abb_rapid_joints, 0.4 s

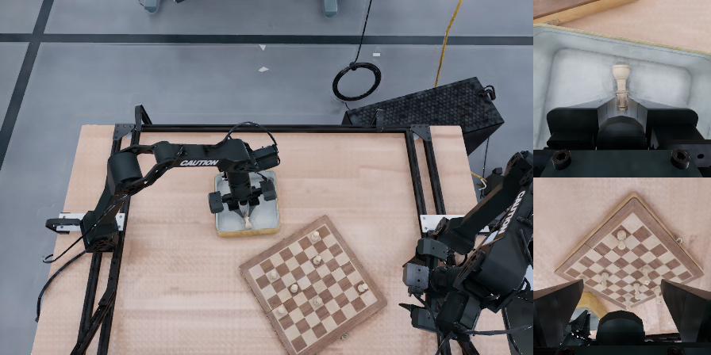R joints 54 70 66 -77 20 66, -138 -289 202, 9 37 -93, -98 22 0, 79. L joints 23 124 86 -56 24 -80, 80 79 30, -39 -9 -91, -24 97 1, 13. Camera -246 17 1069, 39 0 -92, 0 -100 0
T_ROB_R: MoveAbsJ [54.2,70.3,66.0,-77.0,20.1,66.0], vmax, fine, tool0;
T_ROB_R: g_MoveTo 79.2;
T_ROB_L: MoveAbsJ [23.0,124.0,86.1,-55.9,24.0,-79.6], vmax, fine, tool0;
T_ROB_L: g_MoveTo 13.0;

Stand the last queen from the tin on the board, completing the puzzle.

T_ROB_R: g_MoveTo 79.4;
T_ROB_L: MoveAbsJ [18.9,114.7,91.6,-63.9,17.2,-77.8], vmax, fine, tool0;
T_ROB_L: g_MoveTo 0.0;
